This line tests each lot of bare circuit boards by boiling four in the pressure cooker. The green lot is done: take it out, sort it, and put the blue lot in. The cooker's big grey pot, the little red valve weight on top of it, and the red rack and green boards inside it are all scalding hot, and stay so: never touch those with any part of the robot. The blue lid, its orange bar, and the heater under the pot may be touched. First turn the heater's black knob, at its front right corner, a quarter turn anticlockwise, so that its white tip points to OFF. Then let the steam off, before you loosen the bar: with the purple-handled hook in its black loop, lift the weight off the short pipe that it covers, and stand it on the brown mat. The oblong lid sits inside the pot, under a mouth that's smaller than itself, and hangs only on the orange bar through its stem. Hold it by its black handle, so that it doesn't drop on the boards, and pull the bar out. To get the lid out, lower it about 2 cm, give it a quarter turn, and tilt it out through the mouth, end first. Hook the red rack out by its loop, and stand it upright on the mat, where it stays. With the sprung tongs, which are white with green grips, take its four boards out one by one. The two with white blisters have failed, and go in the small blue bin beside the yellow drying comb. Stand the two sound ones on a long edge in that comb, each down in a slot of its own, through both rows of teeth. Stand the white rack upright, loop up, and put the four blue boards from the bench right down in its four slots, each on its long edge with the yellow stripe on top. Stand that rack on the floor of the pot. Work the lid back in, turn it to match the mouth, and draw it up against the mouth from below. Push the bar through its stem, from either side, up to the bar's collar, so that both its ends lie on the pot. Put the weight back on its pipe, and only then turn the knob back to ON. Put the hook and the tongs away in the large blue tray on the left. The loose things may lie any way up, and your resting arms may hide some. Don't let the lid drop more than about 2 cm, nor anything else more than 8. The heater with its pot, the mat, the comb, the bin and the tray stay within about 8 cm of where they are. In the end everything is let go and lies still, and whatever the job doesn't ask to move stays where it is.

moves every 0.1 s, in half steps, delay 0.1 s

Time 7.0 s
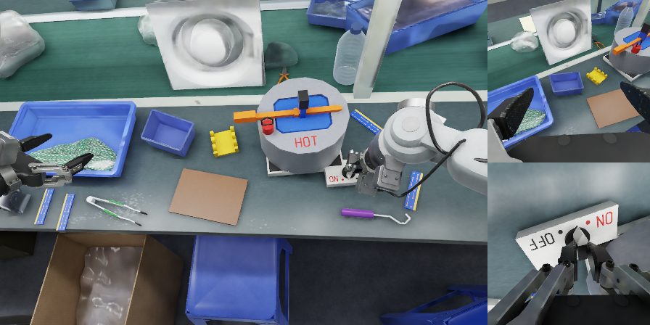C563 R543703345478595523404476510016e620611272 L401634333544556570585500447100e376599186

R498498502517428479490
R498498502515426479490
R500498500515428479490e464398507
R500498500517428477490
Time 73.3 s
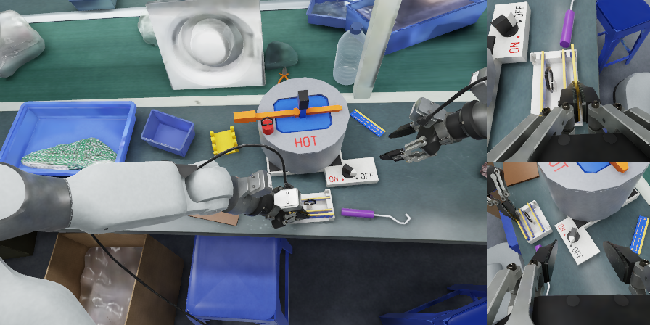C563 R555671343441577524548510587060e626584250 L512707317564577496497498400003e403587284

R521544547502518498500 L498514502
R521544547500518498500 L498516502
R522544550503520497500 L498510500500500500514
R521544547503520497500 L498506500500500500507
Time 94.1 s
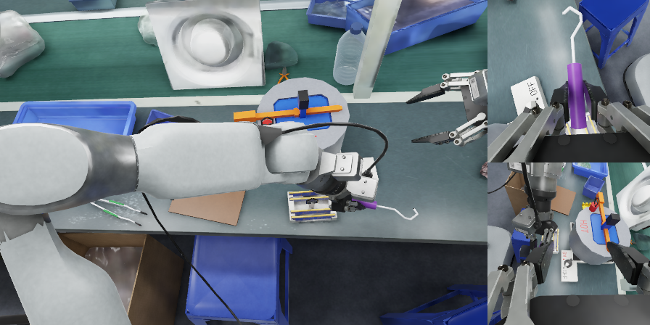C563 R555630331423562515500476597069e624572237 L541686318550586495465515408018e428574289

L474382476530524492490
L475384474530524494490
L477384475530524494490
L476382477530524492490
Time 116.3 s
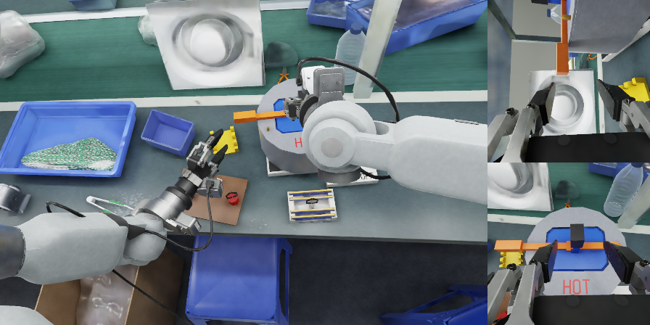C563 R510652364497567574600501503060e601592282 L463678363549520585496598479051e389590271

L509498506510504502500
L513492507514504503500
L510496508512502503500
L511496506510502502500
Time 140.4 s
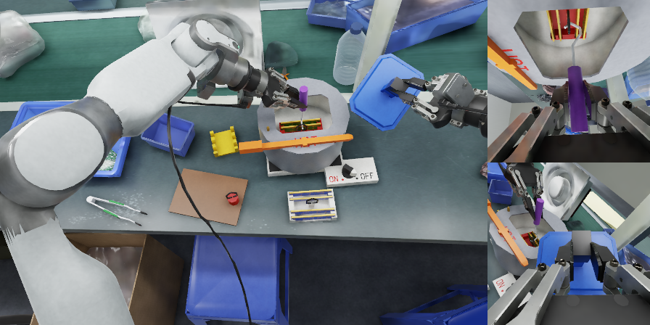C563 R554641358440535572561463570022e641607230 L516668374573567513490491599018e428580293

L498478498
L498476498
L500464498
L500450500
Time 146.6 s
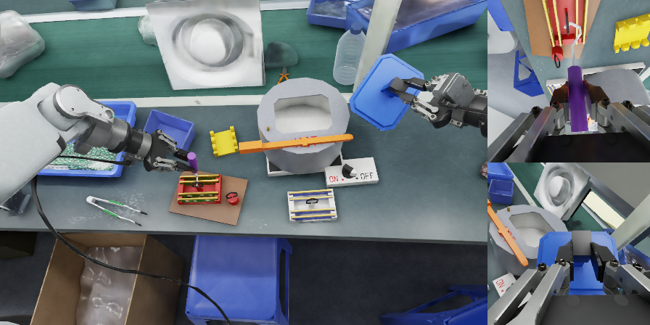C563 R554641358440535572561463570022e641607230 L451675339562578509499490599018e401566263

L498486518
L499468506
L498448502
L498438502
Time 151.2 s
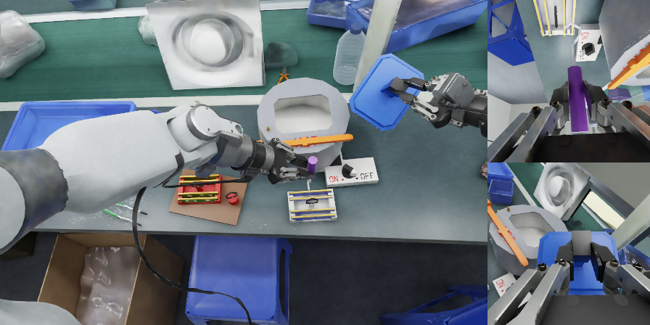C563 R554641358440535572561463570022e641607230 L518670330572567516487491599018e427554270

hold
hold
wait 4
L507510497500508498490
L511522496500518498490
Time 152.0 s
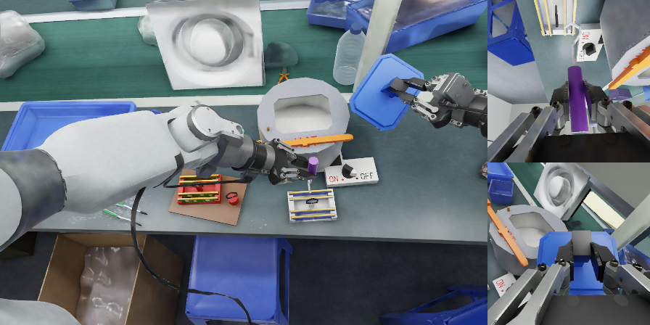C563 R554641358440535572561463570022e641607230 L518670330573567515488491599018e426556271

L506526499500512498490
L503524503
L501516488
L500510473
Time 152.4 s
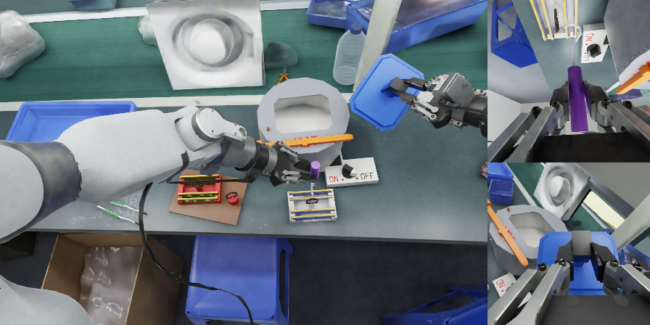C563 R554641358440535572561463570022e641607230 L520675329574566511494490599018e427559275

L500502471
L499496475
L499488485
L499482496
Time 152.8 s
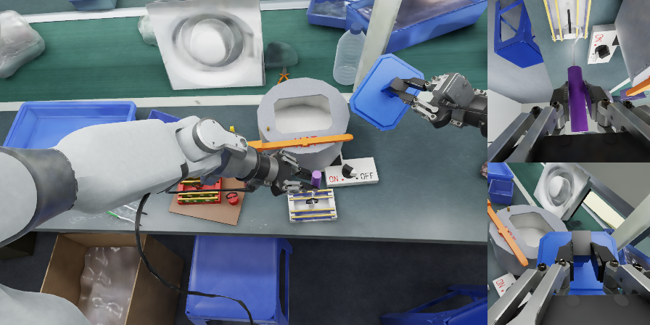C563 R554641358440535572561463570022e641607230 L520675324574566510495491599018e426557273

L498478500
L500476502
L500464500
L500452500
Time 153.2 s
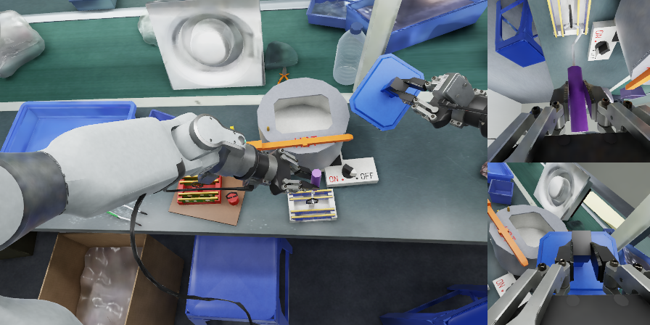C563 R554641358440535572561463570022e641607230 L519671324574567510495491599018e426556271

L503462503
L505482505
L502494502
L502494502
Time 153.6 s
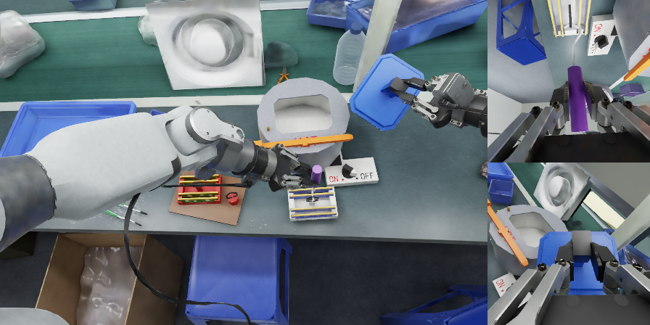C563 R554641358440535572561463570022e641607230 L519667324574567510495491599018e425554268

L502494502
L502494502
L502494502
L502496502
hold
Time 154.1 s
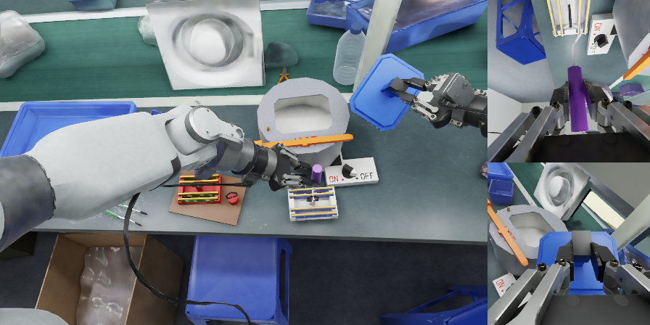C563 R554641358440535572561463570022e641607230 L519666324574567510495491599018e425553267

hold
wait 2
L500460500
L500422500
L501398506
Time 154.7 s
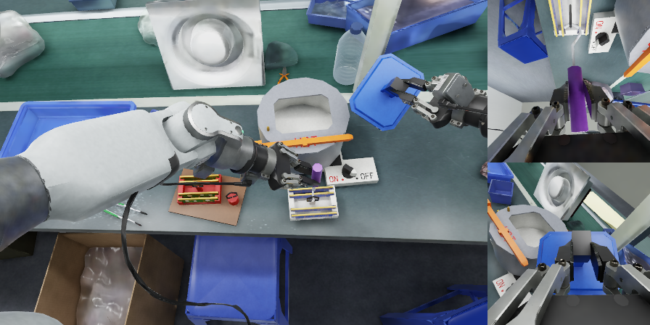C563 R554641358440535572561463570022e641607230 L519664323574567509495492600018e425553266

L501398506
L501400506e505470446
L501398506e509472447
L496416507
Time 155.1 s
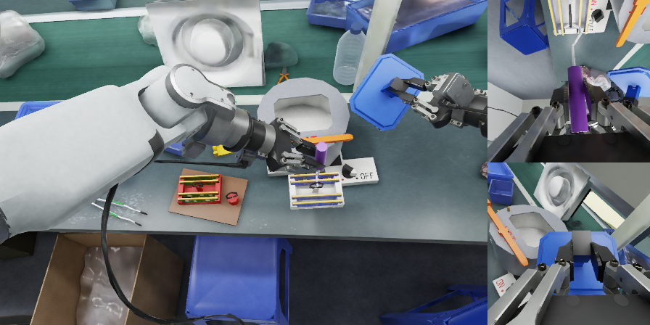C563 R554641358440535572561463570022e641607230 L520641323574566509495492600018e424547254

L495428513
L497458532
L497480554
L494498568
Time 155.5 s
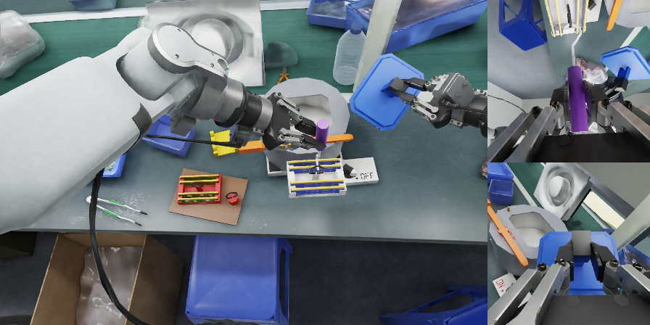C563 R554641358440535572561463570022e641607230 L519629327574566510495490599018e425545251

L493502572
L494502574500498502490
L494502574
L494502576
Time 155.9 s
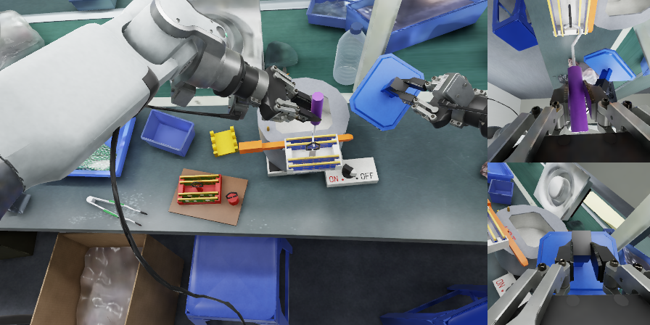C563 R554641358440535572561463570022e641607230 L518629341574566510495491599018e428548261

L494504576
L494504576
L494502576
L494502576500496500490
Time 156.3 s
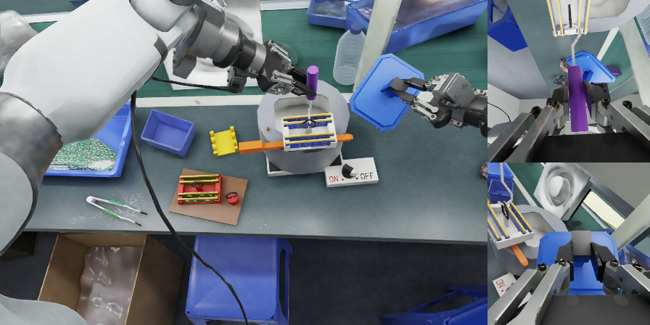C563 R554641358440535572561463570022e641607230 L517629355574566510495491599018e432554271

L494502576e509542553
L495504571e507546553
L496506567
L497528542
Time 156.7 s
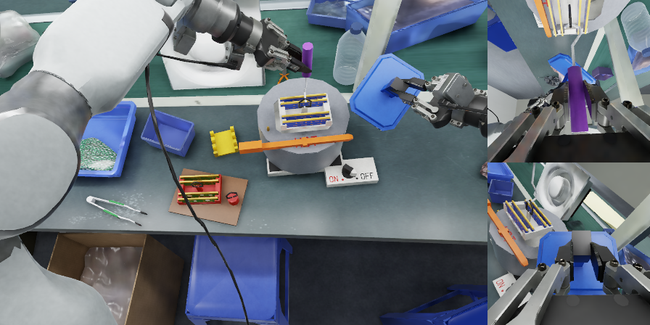C563 R554641358440535572561463570022e641607230 L516630369574566511493491599018e435561281

L499548522
L499564506
L498572500
L497576497e484524515
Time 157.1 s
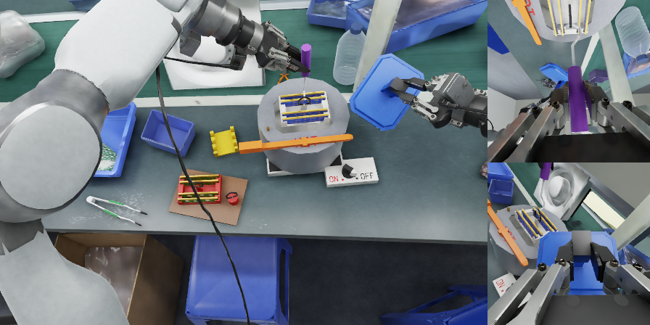C563 R554641358440535572561463570022e641607230 L516638373574566512493490599018e436567286

L497576497e484526517
L501572496
L503570497
L501572496
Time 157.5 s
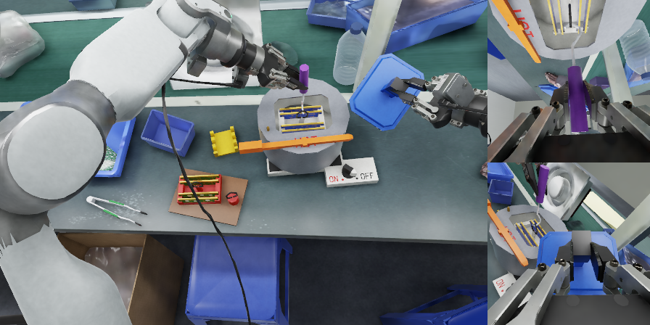C563 R554641358440535572561463570022e641607230 L516652373574566512493491599018e434571289

L499574496
L497554497
L495532497
L496518501
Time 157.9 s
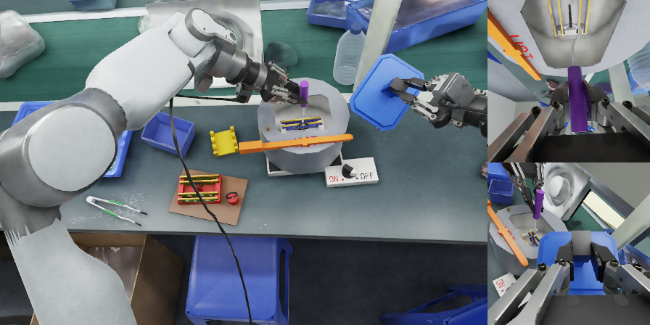C563 R554641358440535572561463570022e641607230 L516663373574566511493491599018e433575292

L498520500
L498528500e486516507
L498532498e486518507
L499524506
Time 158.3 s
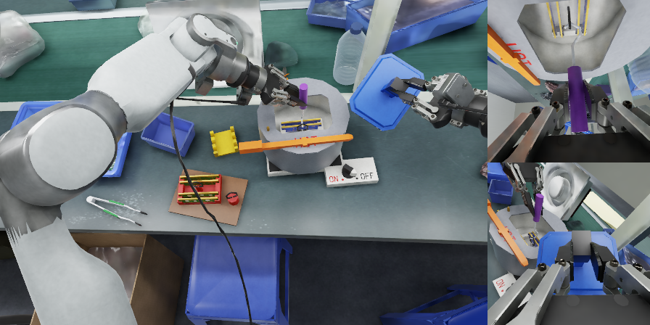C563 R554641358440535572561463570022e641607230 L516666373574566512493490599018e433577293

L499516514
L497508526
L498506528
L498478518
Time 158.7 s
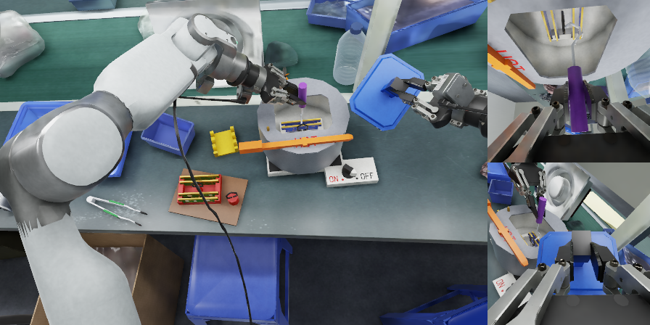C563 R554641358440535572561463570022e641607230 L516667377574566511493491599018e433580295

L500452508
L501424504
L502414502
L500410502
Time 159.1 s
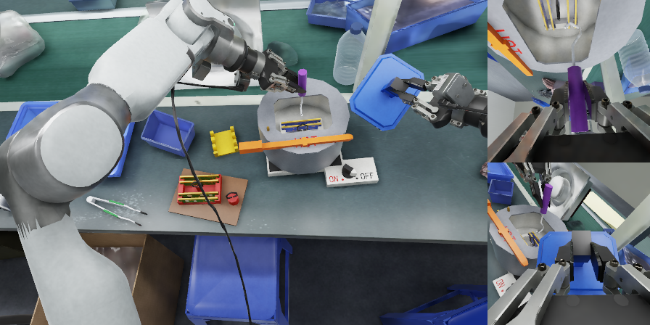C563 R554641358440535572561463570022e641607230 L516657378574566511493492599018e434578294

L500410502
L500448502
L502484502
L500508498
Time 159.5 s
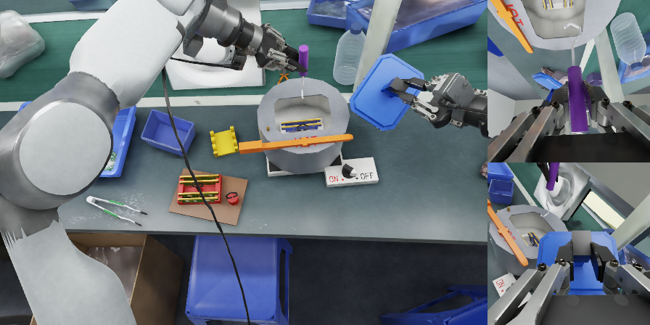C563 R554641358440535572561463570022e641607230 L516642379574566512493490599018e435573291

L501510496
L498506498
L498504500
hold
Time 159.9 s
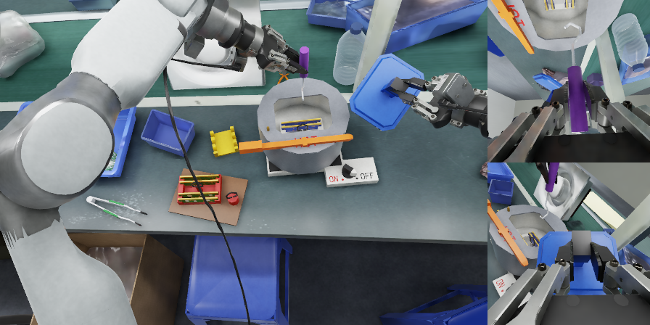C563 R554641358440535572561463570022e641606230 L516643378574566511493491599018e435573291

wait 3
R476500507499490496490 L499500477490488498490
R450502512500480490490 L497500454478476495490
R439500518501478486490 L497498438473474492490
R443500518501478488490 L497498436471474492490
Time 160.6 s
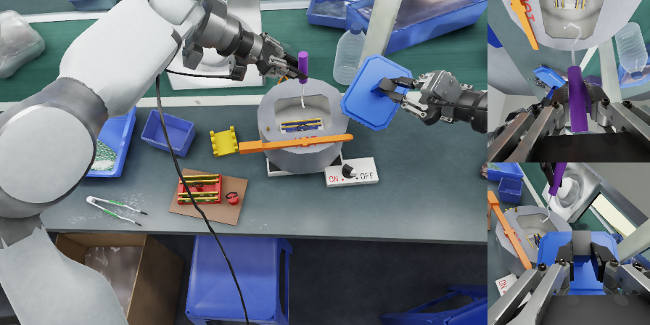C563 R548642359435539566553460575022e639603236 L515643374574566514481501598018e431569287

R443500518501478488490 L497500436471474492490
R444500521501478488490 L497498436473474492490
R442500520501478488490 L497500436473474492490
R442500520501478486490 L497500436473474492490
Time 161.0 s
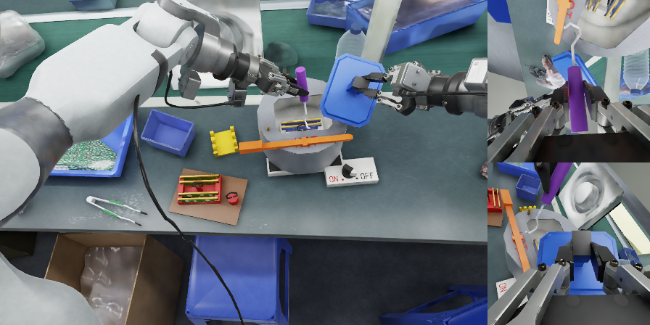C563 R536642362429545554536457583022e632596248 L514643364575564516462522590018e423564279

R442500520501478486490 L497502438473474492490
R442498520501478488490 L497502438473474492490e483470453
R455498519502484490490 L498504440471474492490e491468455
R466498517502488492490 L496508444473474494490
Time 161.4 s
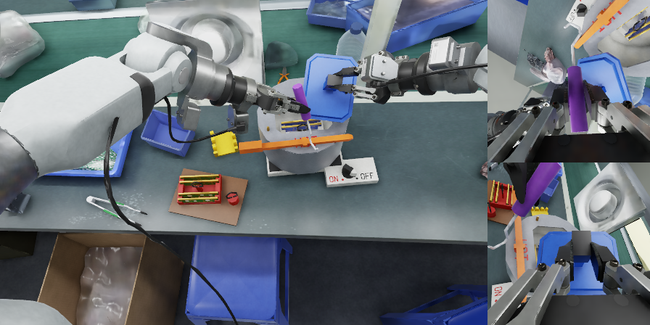C563 R524642365426551543518454587022e623590260 L514643353575563518448541575018e417559270

R471498512501488494490 L495510446473472494490
R473498511501490494490 L496510444473472494490
R475502511499490494490 L496510444473474494490
R471502510499490494490e473504531 L497510446473474492490e509472459
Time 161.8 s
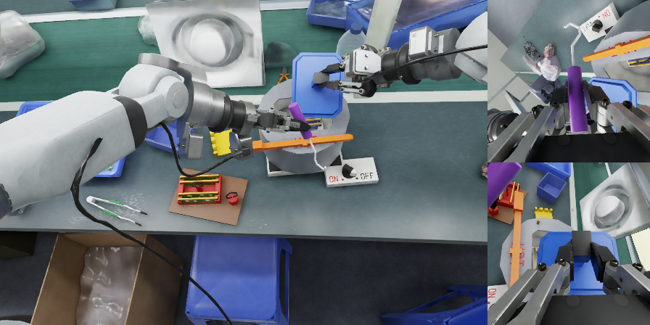C563 R519643367425555536508453588022e617589267 L513645344574564521437556553018e415555262

R473502513501492496490e476506528 L496514450471474494490e518470463
R475502511501492496490 L494522454470474498490
R486508507500494498490 L494524460470476498490
R493512505 L496528462470476498490
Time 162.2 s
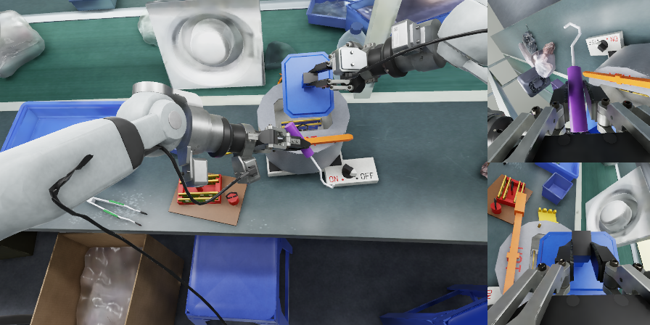C563 R514644368425558532501453588022e613589271 L512648336573565522432568527018e418550256

R499514504 L497532469469476500490
R498514502 L498536471469478503490
R498514502500498498490 L497540477469480503490
R498516500 L498544481467480503490e519502518
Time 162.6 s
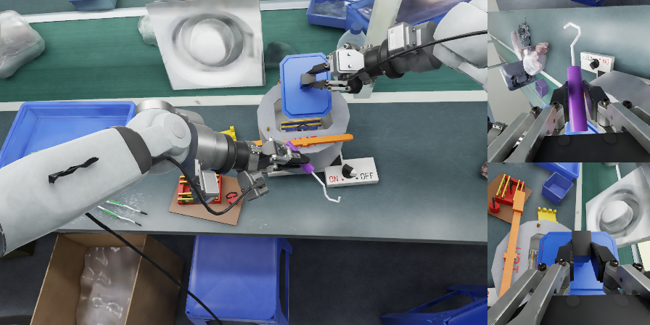C563 R513646369424557531501452588022e612589272 L511655330569569519429571499018e423547255

R496512501 L497550485464480505490e506510528
R498510502 L501548488464482505490
R498508502 L502546492467482503490
R500506500 L499550494468482505490e500522539
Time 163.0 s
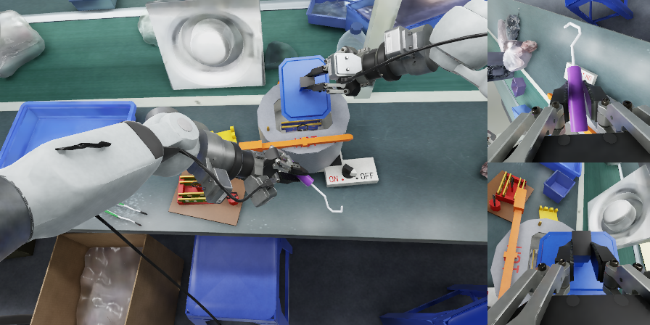C563 R513647369425558531500452588022e612590273 L510665328565575510430565471018e427548260

L495552493466482505490e483530543
L503546495465482503490
L503550497467482503490
L500554500466482505490e486540548
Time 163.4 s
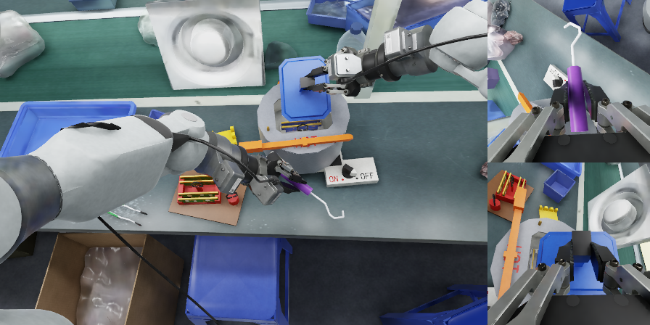C563 R513648369425558531500452588022e612590273 L509676326562578500433552447018e429553268

L496556499466480505490e467552550
L506548501467480501490
L505552497465482503490
L502556500464482505490e479562551
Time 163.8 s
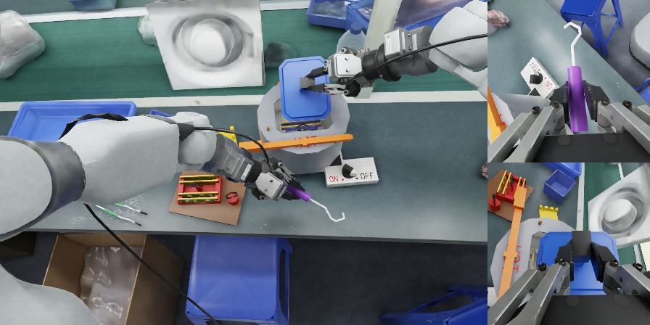C563 R513648369425558531500453588022e612590273 L509687325560579488441534427018e427561278

L500558502466482505490e469568549
L505552503467480501490
L505556503467480503490
L502562502467482503490
